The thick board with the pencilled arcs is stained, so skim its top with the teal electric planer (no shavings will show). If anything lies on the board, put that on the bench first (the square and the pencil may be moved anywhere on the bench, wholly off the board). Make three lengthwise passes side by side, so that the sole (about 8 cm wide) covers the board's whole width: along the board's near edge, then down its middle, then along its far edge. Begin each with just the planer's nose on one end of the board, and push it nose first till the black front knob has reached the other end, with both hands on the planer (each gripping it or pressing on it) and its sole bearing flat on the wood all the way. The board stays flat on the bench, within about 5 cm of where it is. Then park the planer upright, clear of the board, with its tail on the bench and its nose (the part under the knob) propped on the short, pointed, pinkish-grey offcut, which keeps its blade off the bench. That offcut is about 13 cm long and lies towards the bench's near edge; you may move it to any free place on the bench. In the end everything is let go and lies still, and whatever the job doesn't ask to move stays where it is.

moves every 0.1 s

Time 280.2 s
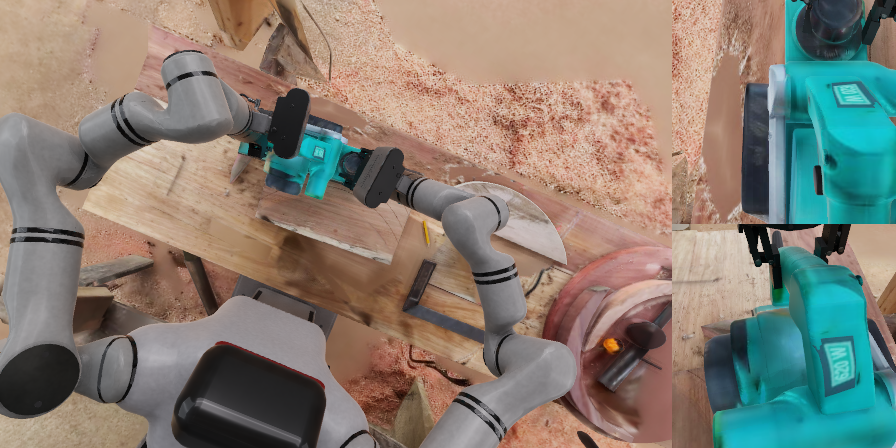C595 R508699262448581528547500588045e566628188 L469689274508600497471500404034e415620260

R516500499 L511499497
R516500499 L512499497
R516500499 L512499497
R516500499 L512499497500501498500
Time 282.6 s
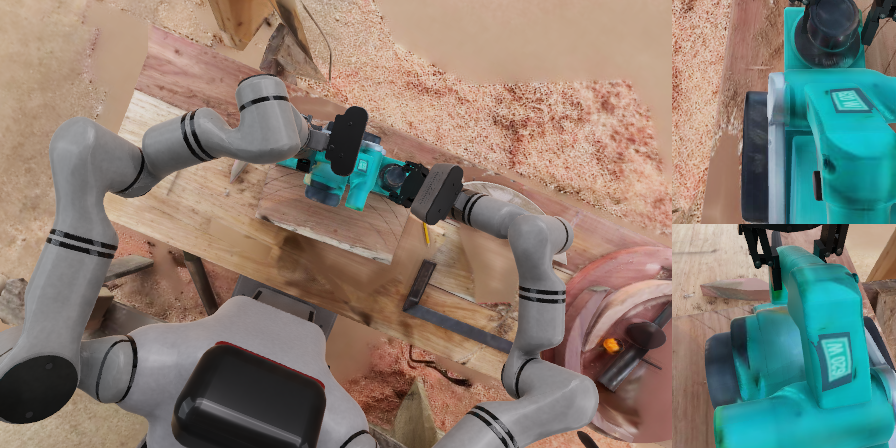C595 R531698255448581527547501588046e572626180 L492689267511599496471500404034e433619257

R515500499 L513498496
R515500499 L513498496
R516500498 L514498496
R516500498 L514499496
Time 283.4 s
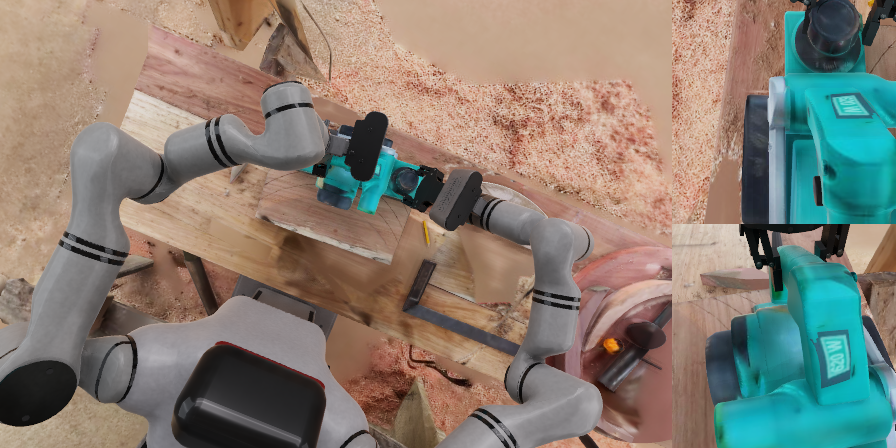C595 R538698253448581528547500588046e573626178 L499689265512599496471500404034e440617255

R516501498 L513499495
R516501498 L514498495
R516501498 L514498495
R517501497 L514498495499501498500
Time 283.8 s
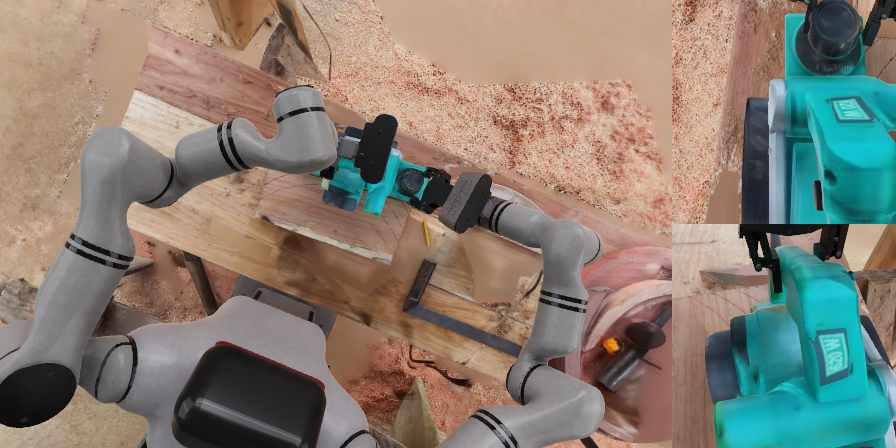C595 R542697252447580528547500588045e573625178 L502689264512599496472500404034e443616254

R517501497 L515498495
R517501497 L515498495
R516501497 L515498495
R516501497 L514498495500501497500
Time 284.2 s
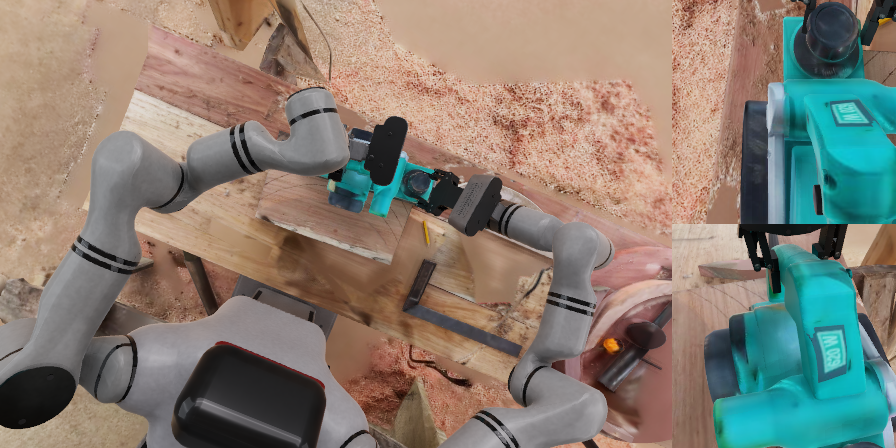C595 R545697251447580528547500588045e574625178 L506689263513599496471499404034e446616253

R516501497 L514498495
R516501497 L514498495
R512501498 L511498496
R512501498 L510498496
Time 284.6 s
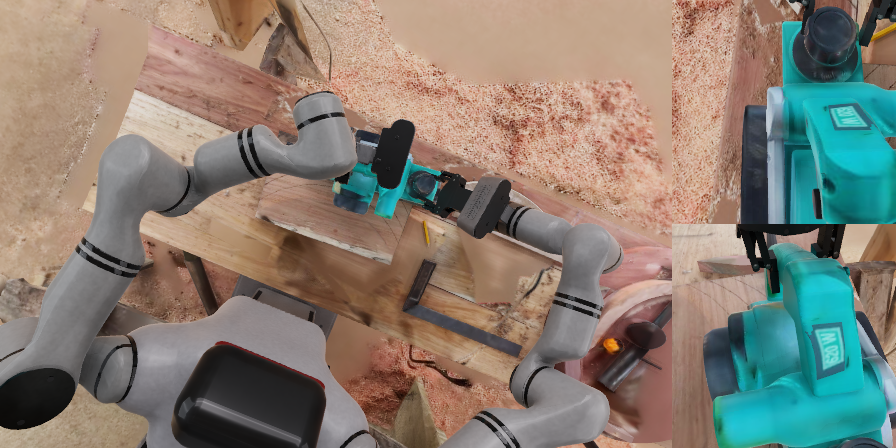C595 R549697250448580528548500588045e574624178 L509689262514599496471500404034e448615251

R512501498 L511498496
R512501498 L511498496
R512501498 L511498496
R511501498 L510498497
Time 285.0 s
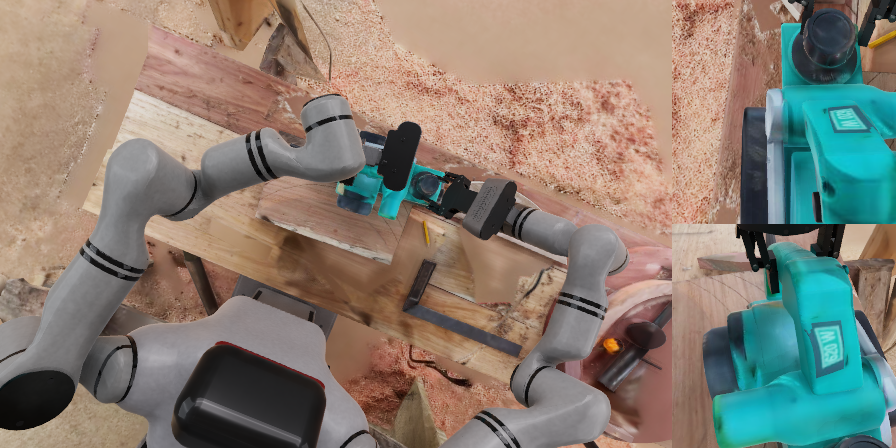C595 R551697249448580528548500588044e574624178 L511689261514599495471499404034e450614250

R511501498 L510498497
R510501498 L509498497
R509501498 L508498497
R509501498 L507498497
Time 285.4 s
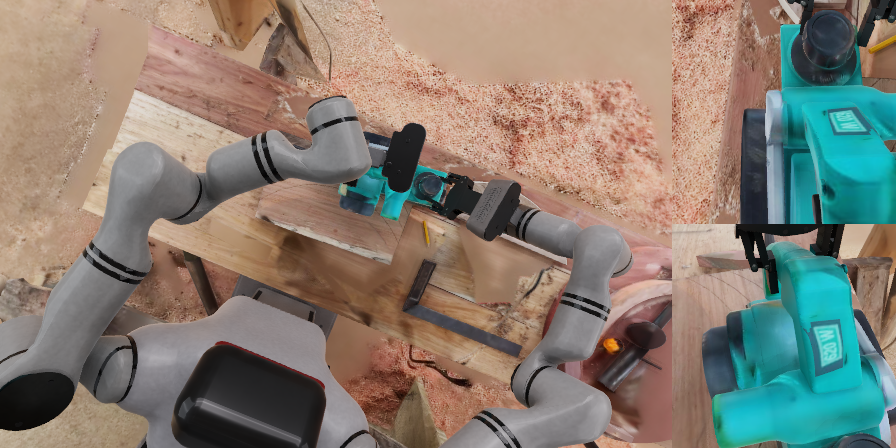C595 R552697249448580528548500588044e574623179 L513689261514599495471500404034e452614249

R509501498 L508498497
R510501498 L509498497
R510501498 L509498497500500498500
R509501498 L508497498
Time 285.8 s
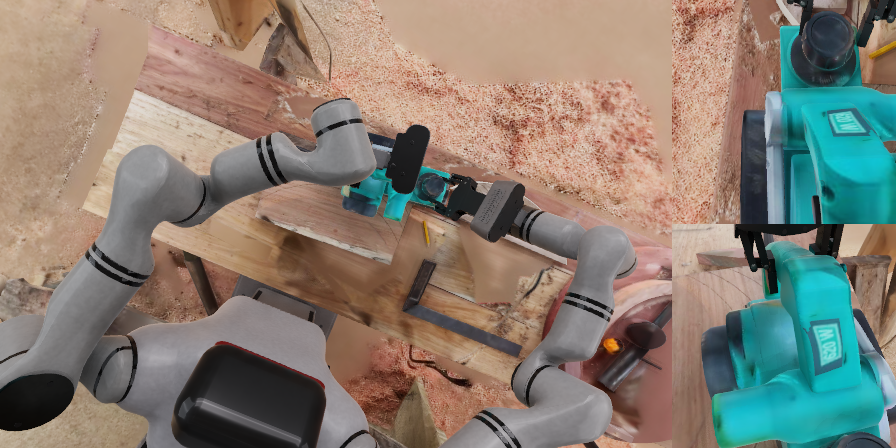C595 R554697248448580528548500588044e574623179 L515689260514599495471500404034e453613248

R509501498 L508498498
R509501497 L508498498
R510501497 L509498497
R509501497 L509498497
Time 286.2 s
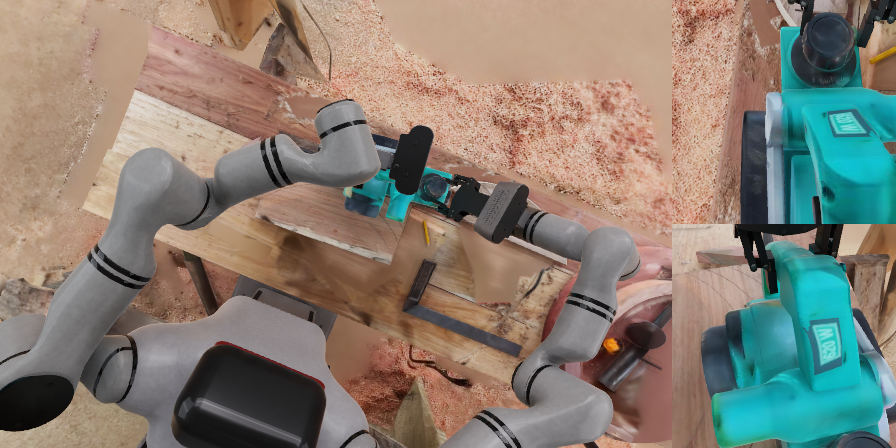C595 R556697248448580528548500588044e574623179 L516689260514599495472500404034e454613248

R508501498 L507498498
R506501499 L505498499
R505501499 L504498499
R504501499 L504498499
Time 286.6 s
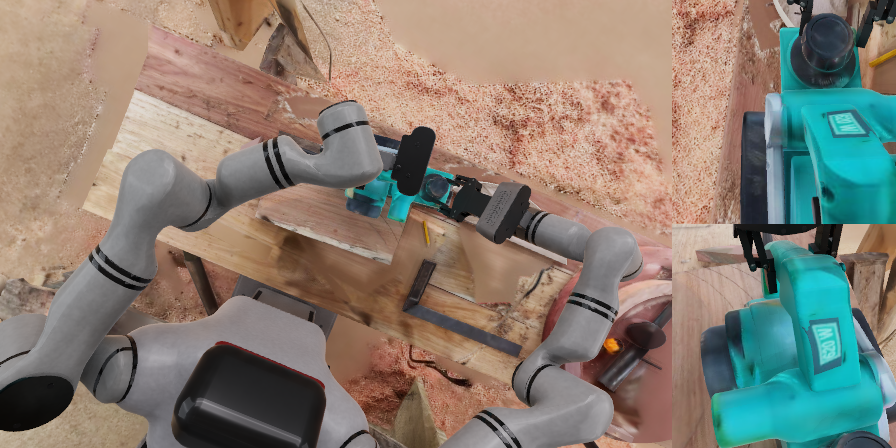C595 R556697248448581528548500588044e574622180 L517689259515599495471500404034e455613247

R504501499 L504498499
R504501499 L503498499
R504501499 L503498499
R504501499 L502499499
R504501499
R504501499
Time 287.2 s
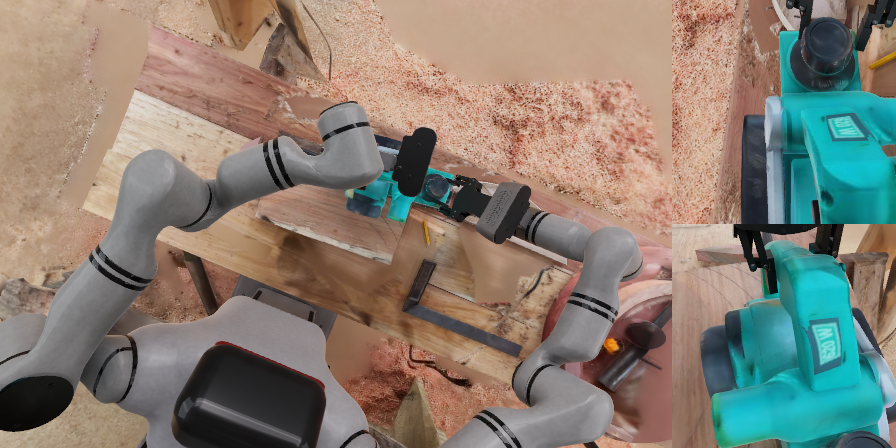C595 R556697248448581528548500588044e574622180 L517689259515599496471500404034e455613247

R504501499
R504501499
R504501499
R504501499
R504501499
R504501499500501499514 L500500500500500499511
R504501499500501499508 L500500500500500499511
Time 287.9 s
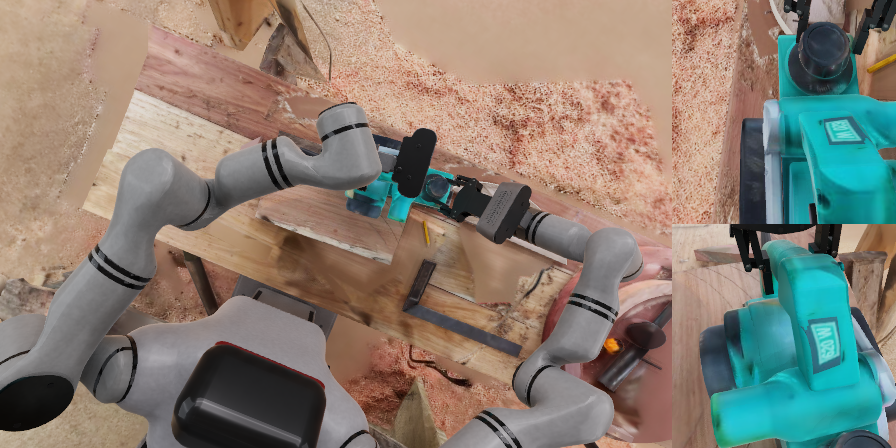C595 R558698248449581529549500587048e574622179 L518689258516599495471500404040e455613247

R504501499500500499506 L499500502500500500507
R495499498 L498501504
R494500499 L499500503
R496500499 L499500503
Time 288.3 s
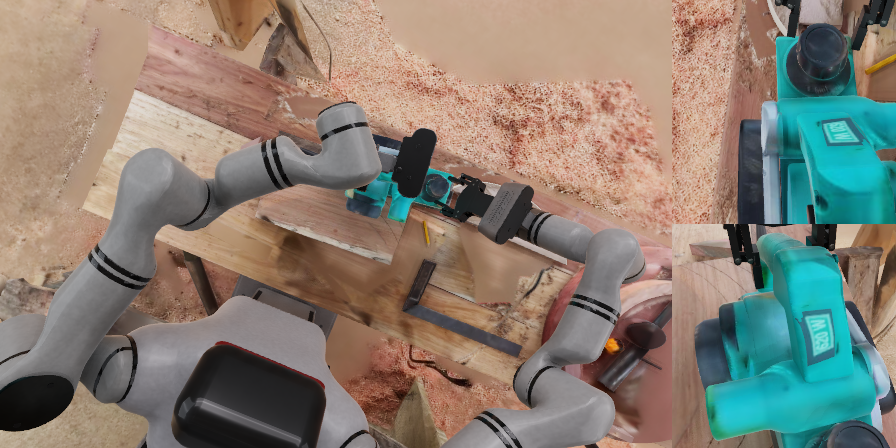C595 R558698248450581529549499587052e574622179 L518689259516599495471500404044e455613247

R498500499 L499501502
R496501501 L496502503500499502500
R493502503 L492502503501499503500
R490504505 L489503502501499504500
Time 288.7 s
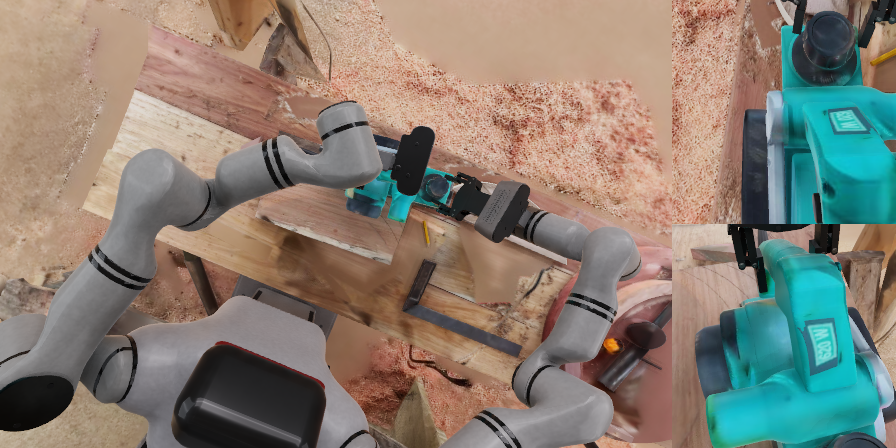C595 R556698249449581529549499587052e574623179 L516689260514599496472500404044e455613247

R489506505500499500500 L486503503501499504500
R489506505 L486503504501498504500
R491505505500499499500 L489503503501498503500
R492504505 L490503503501498503500
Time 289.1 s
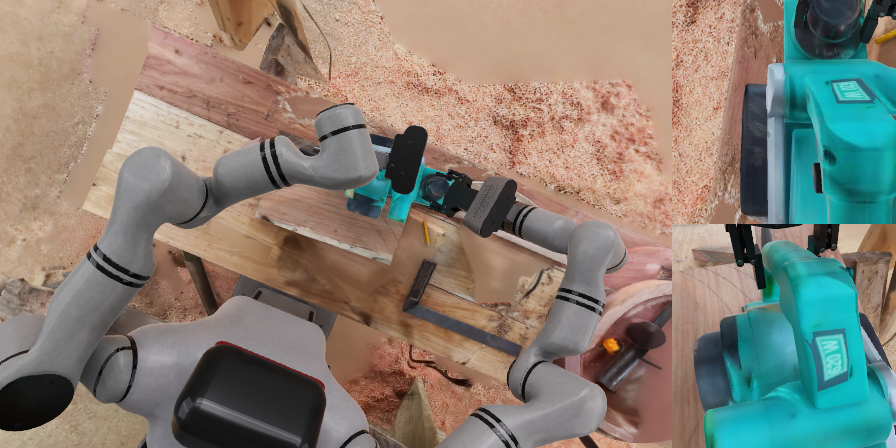C595 R552700250449581528548500588052e573624180 L511691261509600498474500403044e454613248

R496502504500499499460 L493502502500499502460
R499501502500500500460 L497500501500500501460
R501500504500501499460 L499500500500500501467
R501500504501501499460 L499500500500500501467
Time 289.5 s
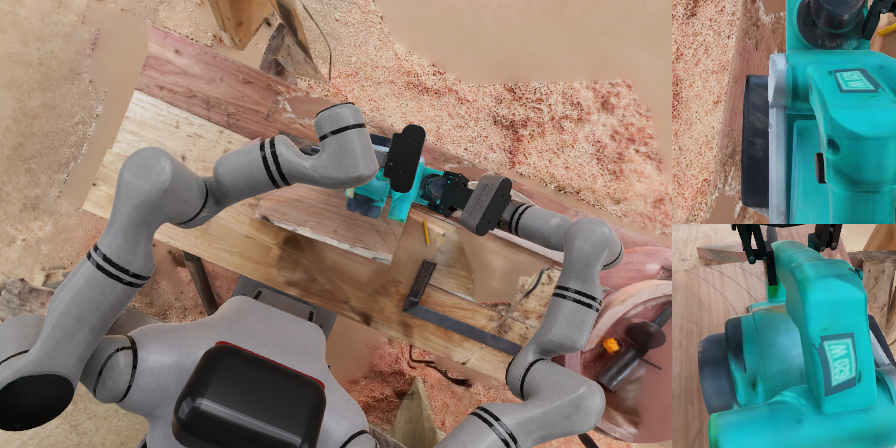C595 R551700250449582526546500589045e572624181 L510691261508600498475500403034e454613248

R501500504501501500460 L499500500500500500467
R501499504 L499499500
R501498504 L499498500
R502495504 L499495500
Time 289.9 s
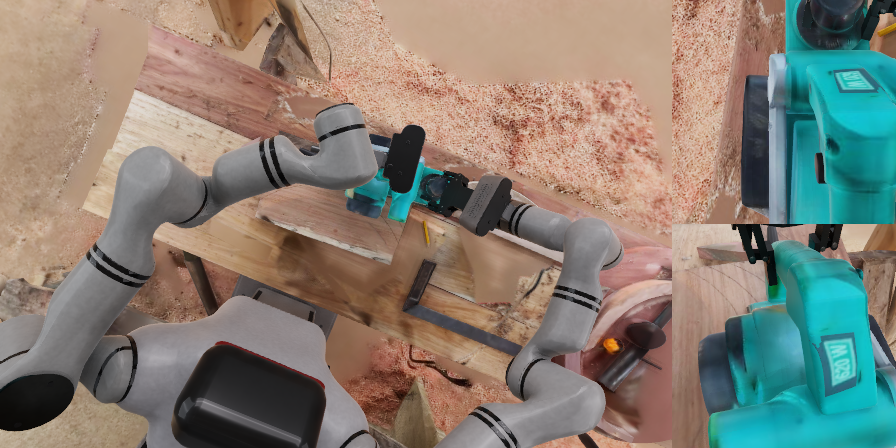C595 R551700250449582527546500589045e573624181 L510691261508600498474500403034e453613248

R501492504 L499492500
R501488504 L499488500
R502486505 L499486501
R497487505 L494487502
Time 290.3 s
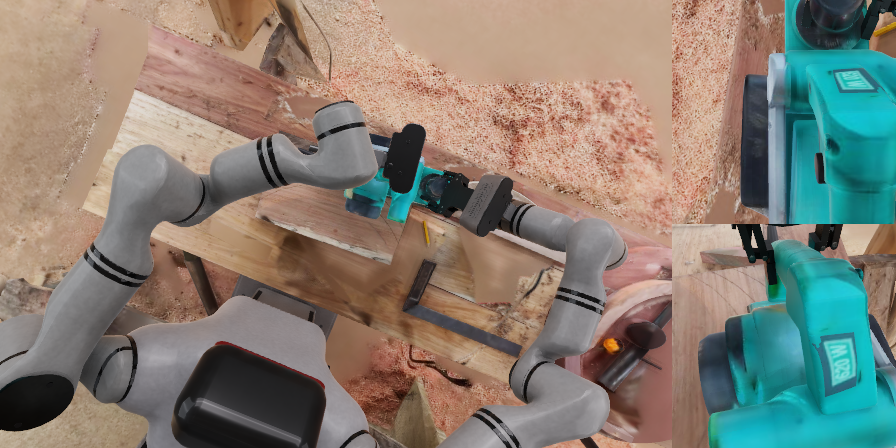C595 R550697250449582526546501589045e573623180 L509688261508600498475500403034e453612249

R491489506 L489489503
R489491507 L487492504
R489494507 L487495504500501500490
R489495507501502500490 L486496504
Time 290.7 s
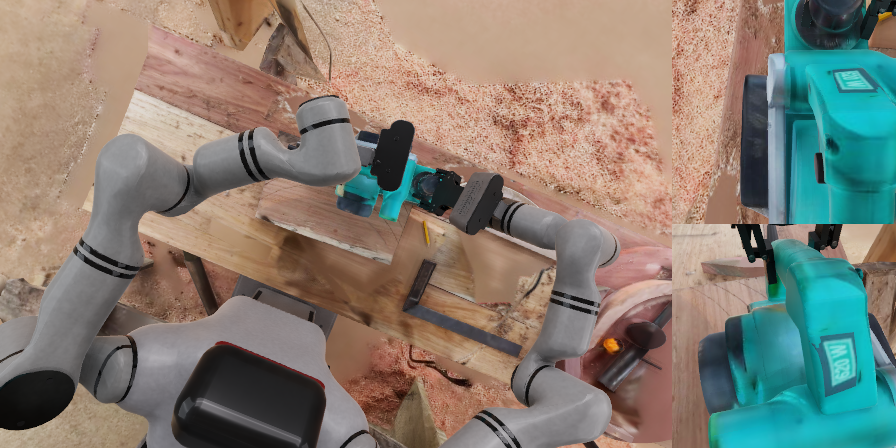C595 R545695251449582526547501589045e574623179 L504686262508600498474500404034e448613252

R487496506 L485497504
R487497506 L485498504
R487497507 L485498504
R489497507501502500490 L486497504
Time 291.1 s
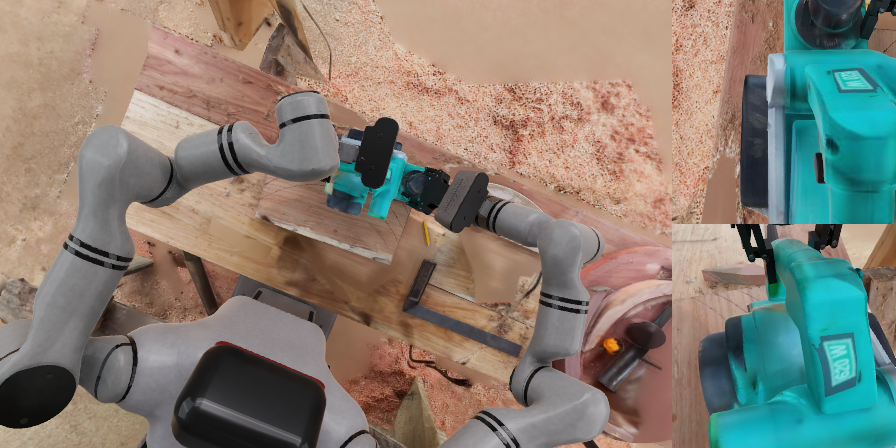C595 R539695252449582526547501588045e574624178 L499686263508600498473500404034e443615255

R488497507 L486497504
R488497507 L486498504500500500490
R487497507 L485498504
R487497507502502500490e497507499 L485497505
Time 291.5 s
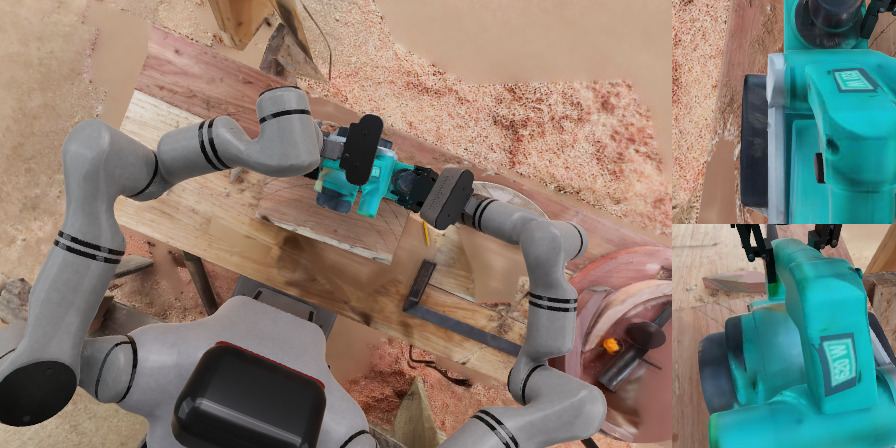C595 R534695253450582527548501588045e573625178 L493686265507600498472500404034e438616257

R486497507e497507499 L485497505500501500490
R487497507 L485497505
R487497507501502501490 L485497504
R488497507 L486497504
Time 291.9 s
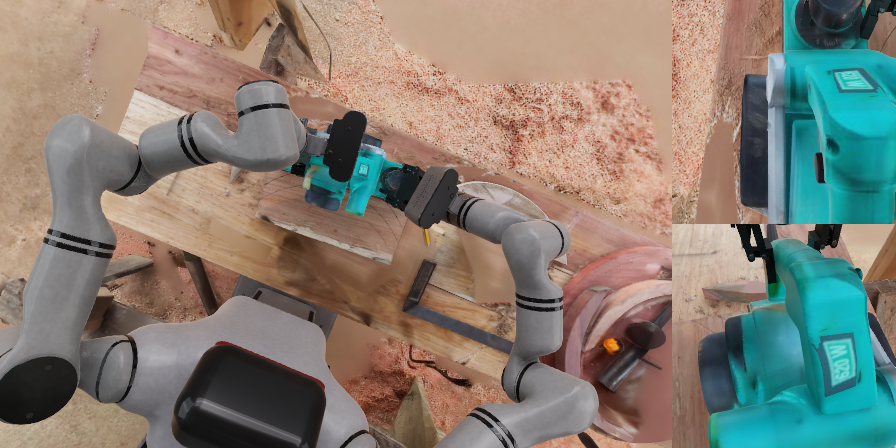C595 R528695253450582527549501587045e572627178 L488686266507600497471500404034e432617258

R488496507 L486497504
R488496508 L486497505
R486497508 L484498505500500500490
R486497508502502500490 L484498505
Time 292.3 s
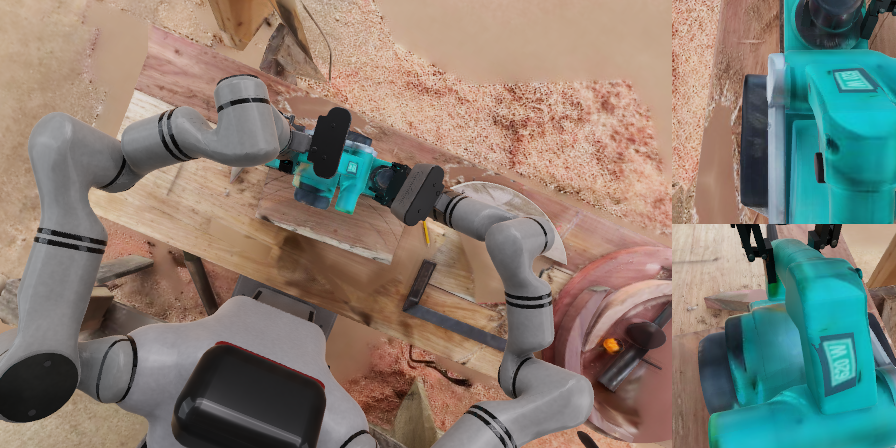C595 R522696254450582528549501587045e571628180 L482686267507600497471500404034e427618259

R486496507 L484497505500501500490
R486496507 L485497504
R486497508 L485497504
R487497508501502500490 L485497504
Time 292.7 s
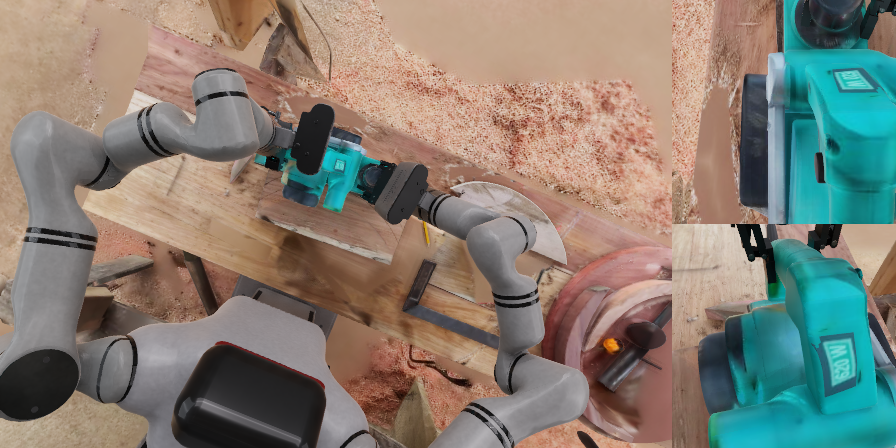C595 R517696255450582528550501586045e570629181 L477686269507600497470499405034e422618260

R487496507 L485497504
R487496507 L485497504
R486496508 L485497505500500499490
R486497508 L484498505
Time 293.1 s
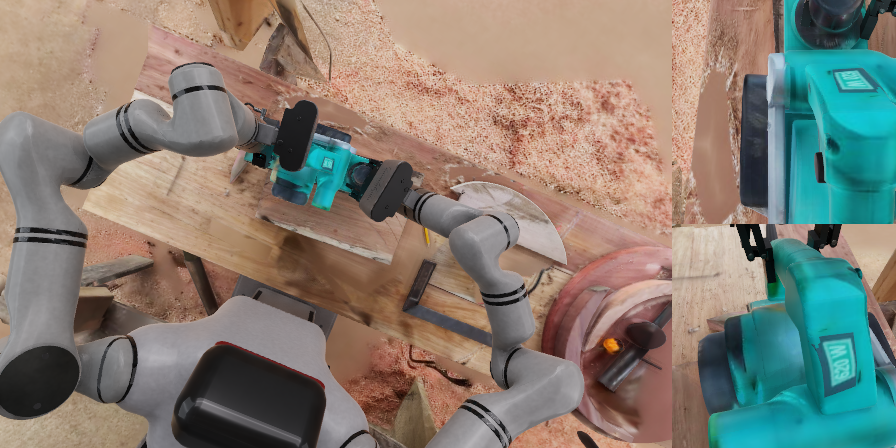C595 R511695256451582529551501586045e569629183 L471686270507600497469499405034e416619260

R486497508 L484498505
R486497508 L484497505501501500490
R486496508502502500490 L484497505
R487496507e493506504 L485497505
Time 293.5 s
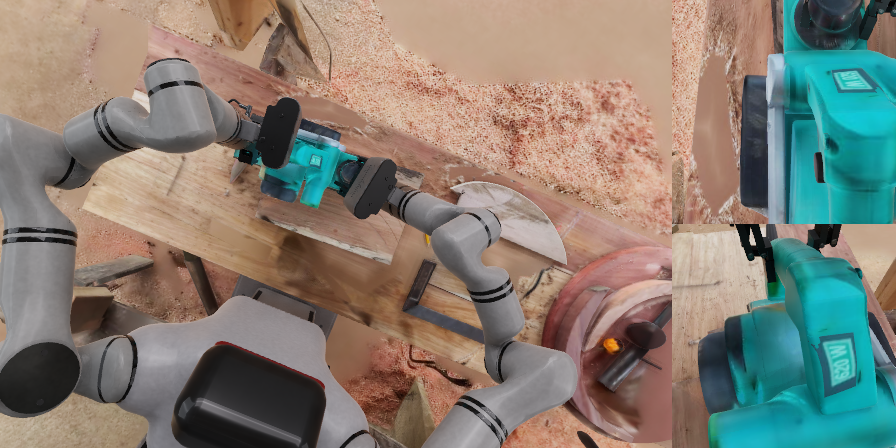C595 R505695257451582529552501585045e567630185 L465686271508600497468500405034e411619260

R487497507e493506505 L485498504
R486496508 L485497505
R485496507 L484497504
R485496507501502501490 L484497505500500500490
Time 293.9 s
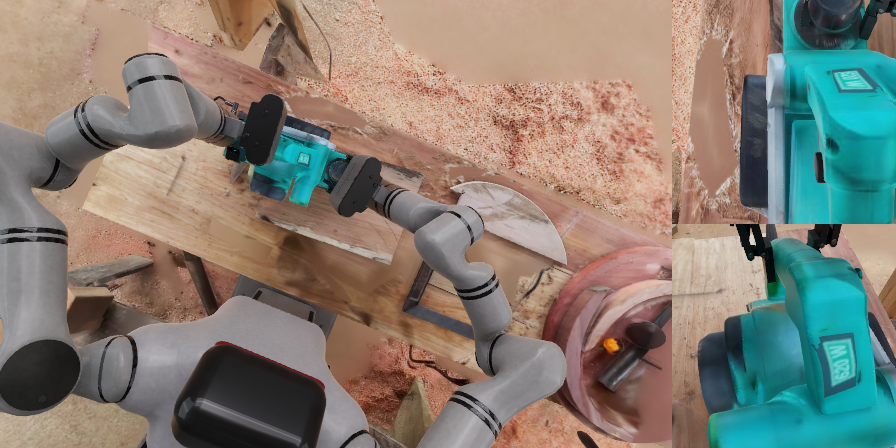C595 R499695258451582529552501585045e564632188 L460686272507600497467500405034e406619259

R485497507 L484498505
R486496508 L484498505
R486496508 L484497505500500500490
R486496508 L485497505
